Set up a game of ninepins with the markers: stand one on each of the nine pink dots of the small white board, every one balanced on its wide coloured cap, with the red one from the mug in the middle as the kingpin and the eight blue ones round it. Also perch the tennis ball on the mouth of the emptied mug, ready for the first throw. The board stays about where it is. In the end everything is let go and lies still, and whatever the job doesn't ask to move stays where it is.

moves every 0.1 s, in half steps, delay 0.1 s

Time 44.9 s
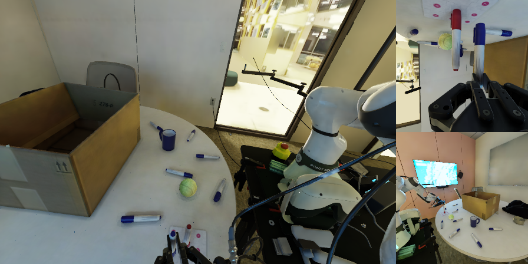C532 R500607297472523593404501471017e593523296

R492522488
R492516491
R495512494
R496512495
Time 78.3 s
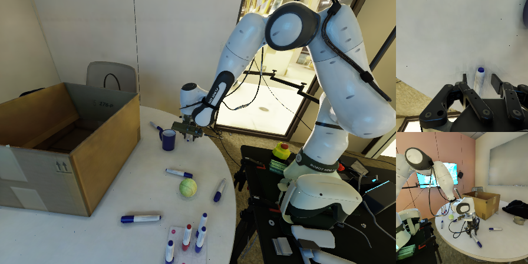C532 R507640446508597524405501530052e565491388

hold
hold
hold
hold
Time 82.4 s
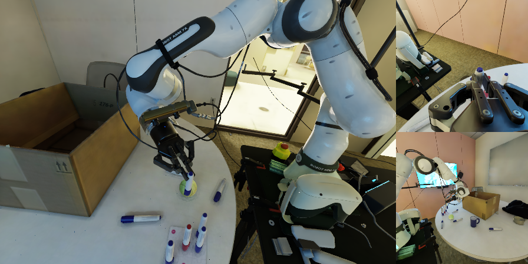C532 R508587325560541431421514440017e563491379

R493604480466496500490
R486594493479498503490
R480580496485500505490
R476550500491498508490
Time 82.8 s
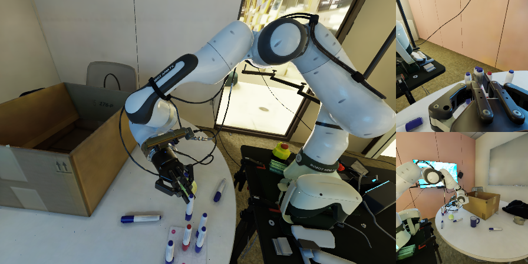C532 R510604319562526426423505437017e555506382

R476526502494498508490
R477504504497498508490
R480494507497496508490
R482490507497496508490
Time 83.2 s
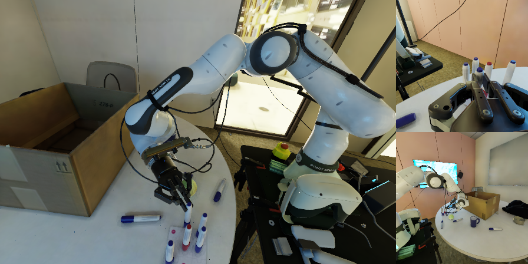C532 R509612318561523425422504438017e552513382

R484490509498496507490
R487492509498496507490
R488492510498498507490
R495496507497498505490
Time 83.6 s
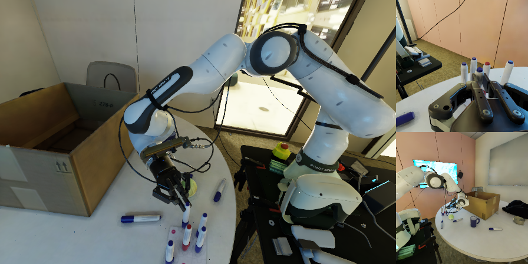C532 R508611318561524425422503437017e552514382

R501500502
R509506495
R514510488
R517514486
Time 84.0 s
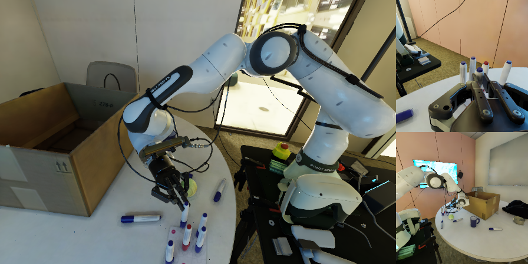C532 R507611318561525425422501437017e552514382

R518516482
R518516482
R517514483
R512510487
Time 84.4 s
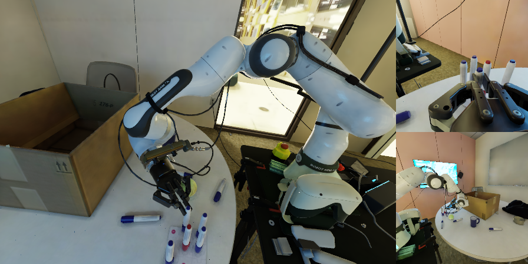C532 R509614316562524425423501436017e552515381

R509508489
R508504493
R506502495
R506500495
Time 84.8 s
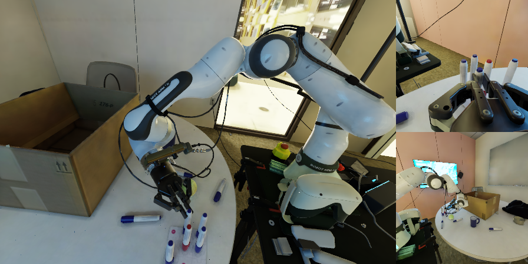C532 R510615315562524425423501436017e551515380

R506500495
R506500495
R506498498
R504498499
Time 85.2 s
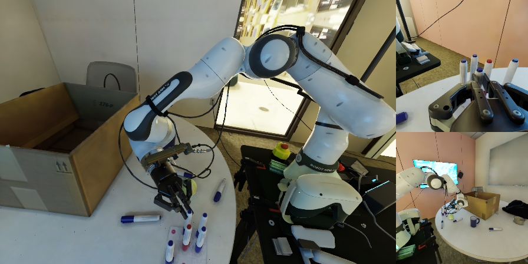C532 R510615315562524425423500436017e551515380

hold
hold
hold
hold
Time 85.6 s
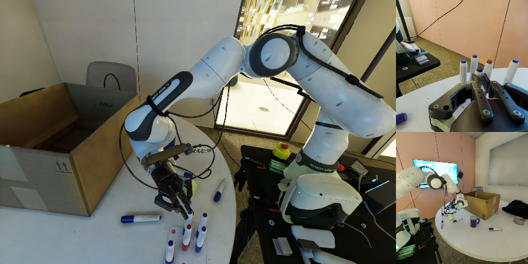C532 R511615314562524425423500437017e552515381

hold
hold
hold
hold
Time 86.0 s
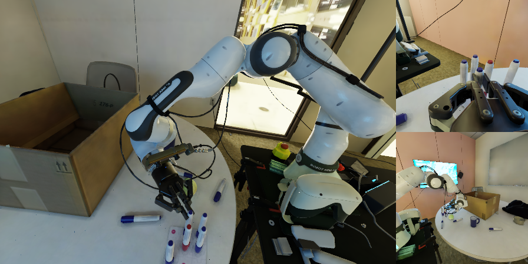C532 R511615314561525425423500437017e552514381

hold
R498498501500500500525
R498498501500500500525
R498498501500500500525
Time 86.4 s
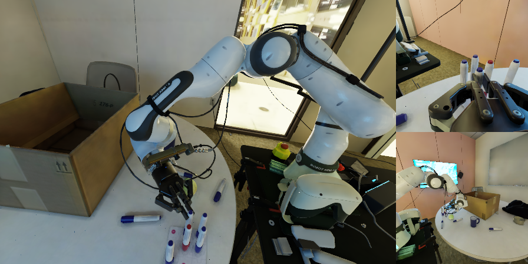C532 R511615314561525425423500437021e552514381

R498498501500500500516
R494492505500500500507
R491486511
R478470524
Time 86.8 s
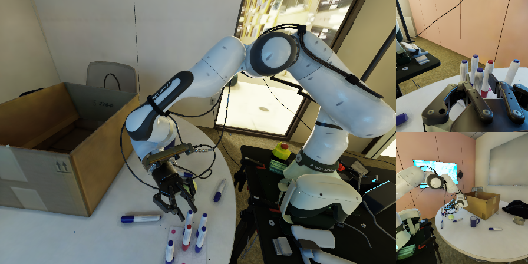C532 R511615315561525425422500437042e552514381

R469456537
R460456542506494519500
R454462542511488538500
R453484535520478562510
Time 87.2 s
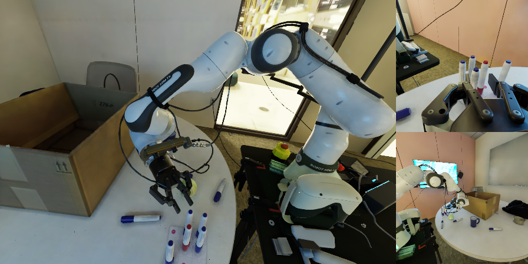C532 R506611319559528424422496438042e553511382

R453506525528470581510
R454528514536460591508
R457542508538454594500
R457552508542446591500
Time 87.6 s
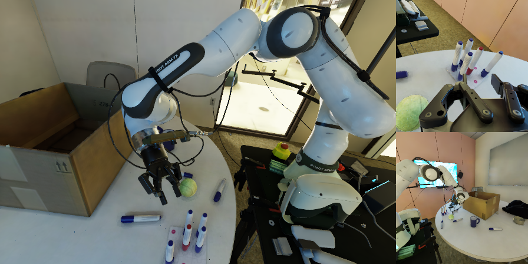C532 R497611323551554433432478430052e557501379

R457560511543442587500
R456564514548438580500
R456564514551436577500
R462560511554434569500
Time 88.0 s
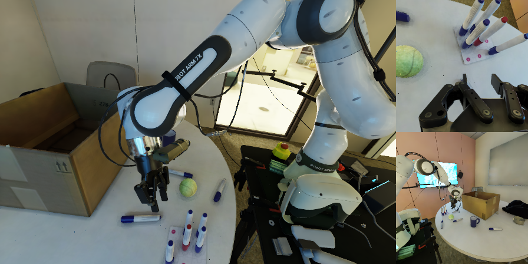C532 R487621323529589464470472409052e562491367

R470556508555434564500
R480554504545446546500
R487554500533462532500
R491550502520480517500
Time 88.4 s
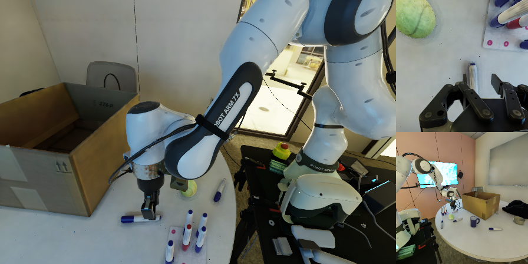C532 R483629324507599491503491400052e565489356

R490550506512490508500
R487546503507496505500
R484544500
R486536496
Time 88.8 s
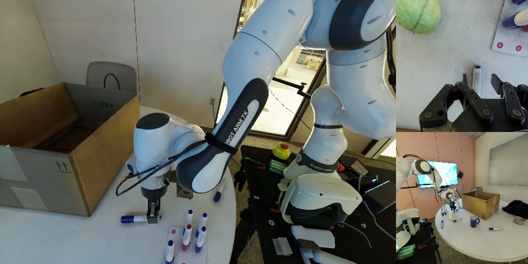C532 R483635326501600498511498401052e565490352

R487530490
R487526490
R485524489
R485526489
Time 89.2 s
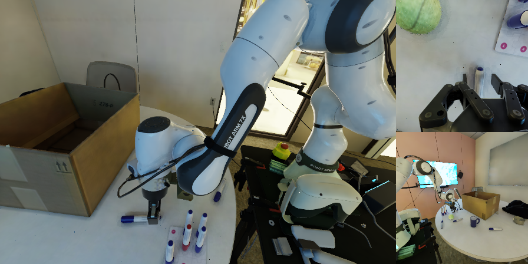C532 R484637326501600498511498401052e564491351

R485526489
R485524489
R485522489
R485520489
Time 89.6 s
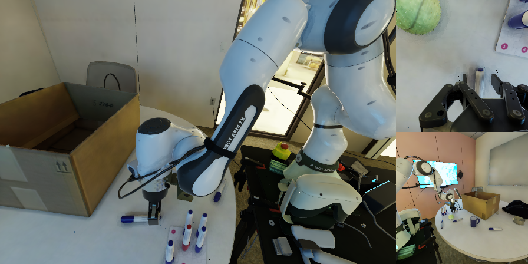C532 R484638326501600498511498401052e564492351

R484520490
R485518489
R488514492
R490508495
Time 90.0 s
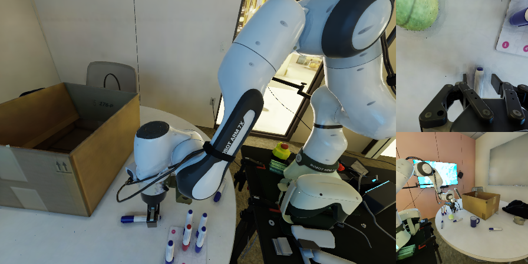C532 R483640325500600500512500401052e563493351

R494502500
hold
R503496503
R504496502
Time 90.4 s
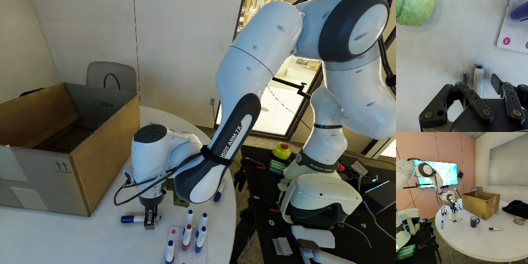C532 R481641325500600500512500401052e562495350

R506496500
R506496500
R506496500
R506496500
R506496500
R506496500
R506496500
R506496500
R506496500
R506496500
R506496500
R503496500
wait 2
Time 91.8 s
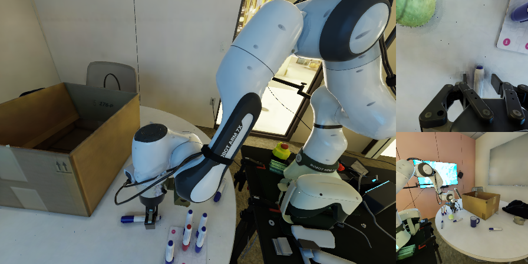C532 R482640325500600500512500401052e562494350

hold
hold
hold
R500502500499500498460
R500502500499500498460
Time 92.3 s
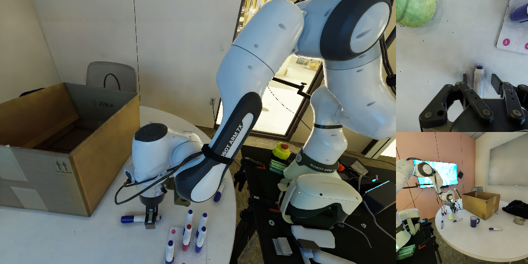C532 R482640325500600500512500401051e562494350

R500502500499500498460
R500502500499500498461
R500502500500500500472
R500500500500500500482
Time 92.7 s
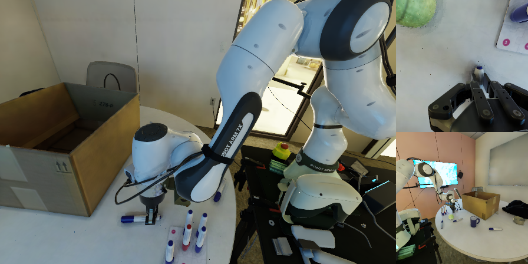C532 R482640325500600500512500401018e562494350

R500500500500500500483
R500502500500500500483
R500500500500500500483
hold
R500490500
R500478500
R508452503503498500490
R519428507503496500490
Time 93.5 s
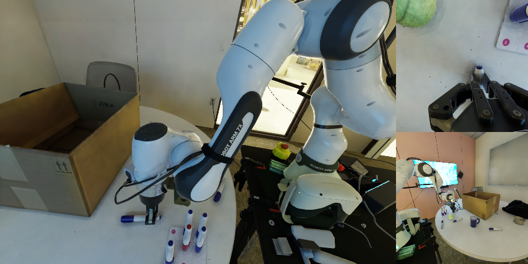C532 R482640325500600500512500401017e562494350

R536396511508486506490
R550374515513478510490
R564360516526460515490
R573354517535446520490
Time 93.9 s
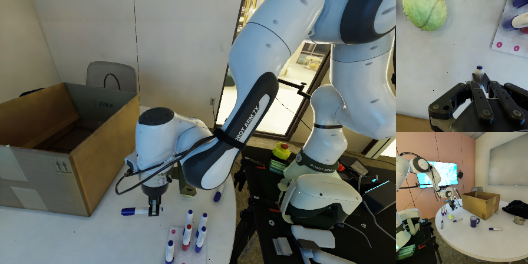C532 R484627326497600504518504402017e570485351

R576360514546434523490
R577366507554430522490
R579374503561424519490
R577376497568420515490
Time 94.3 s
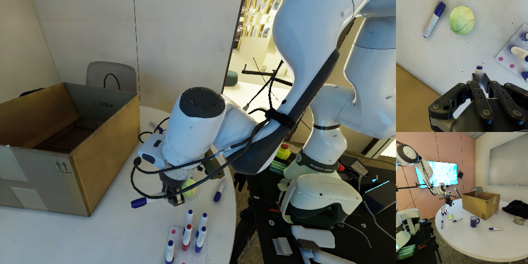C532 R493608327482595524549530418017e586471349

R576380490579418511490
R573384484587418506490
R570394474594420498490
R566404467600424490490
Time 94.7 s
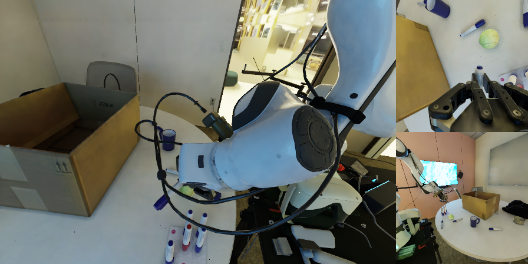C532 R504591327462578551572559464017e601464349

R560418459606430482490
R553430454612436477490
R546446450616446472490
R538462443620456468490
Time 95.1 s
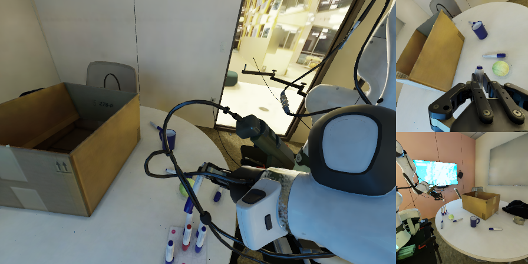C532 R515576323445546570579557524017e607464343

R532478433620468465490
R524490421619480466490
R517516388590490473490
R509538357564496479490
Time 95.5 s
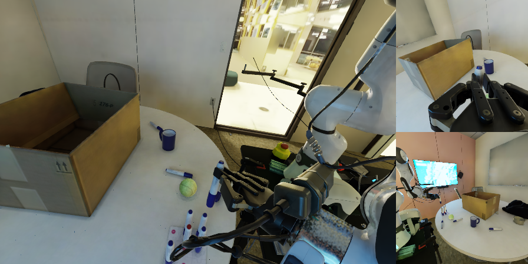C532 R522569318437514577577524559017e605468332

R473566352536500487490
R439584359520502493490
R422620398512504495490
R417648431507504496490
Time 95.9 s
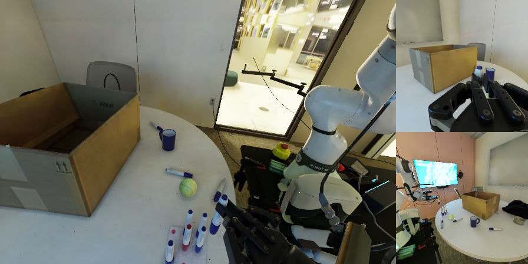C532 R521576298435500576576503565017e599484314

R436666463507504496490
R455676478506502498490
R470656484
R477632483
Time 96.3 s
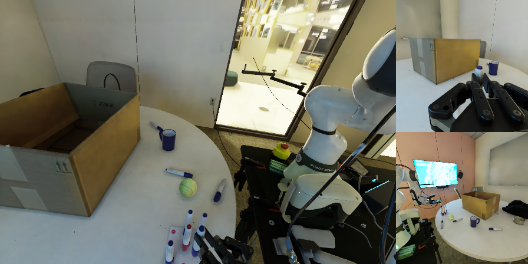C532 R514596294437498578578499563017e592502305

R482594482
R483564480
R483540480
R487528482
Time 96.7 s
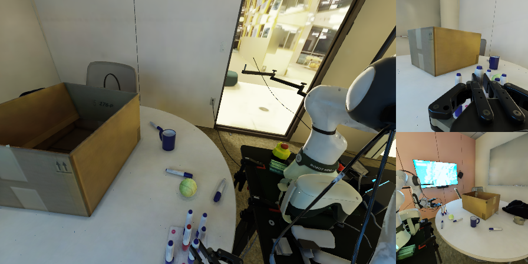C532 R513608294438496578578498562017e589512301

R487524485
R490524488
R491524489
R491524489
